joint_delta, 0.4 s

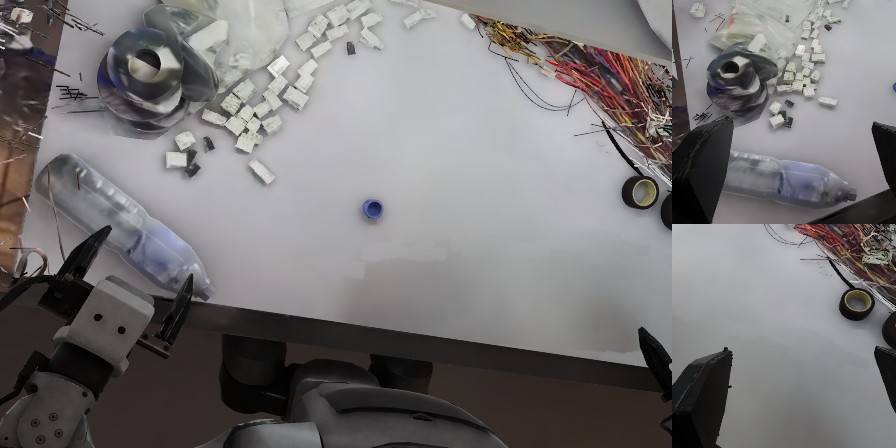R joints 23 -50 -64 -9 23 41 84, 169 -351 157, 71 40 -58, 45 -89 -6, 80. L joints 40 65 106 -37 -62 85 -58, 161 280 233, 75 -30 -60, -36 -93 1, 80. Camera 270 259 869, -7 -23 -97, 19 -96 21

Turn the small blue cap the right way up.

R484538554418506495487495 L504321292505669143366500
